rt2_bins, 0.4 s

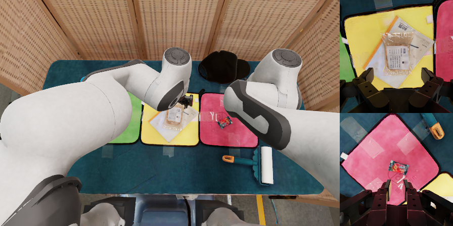R 455 -296 187, -1 0 -100, -72 70 0, 22. L 477 -32 152, -1 0 -100, -14 -99 0, 85. Camera 165 -23 882, 35 1 -94, 4 -100 0

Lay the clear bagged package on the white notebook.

0 128 128 128 128 128 128 15 128 128 128 128 128 128 0
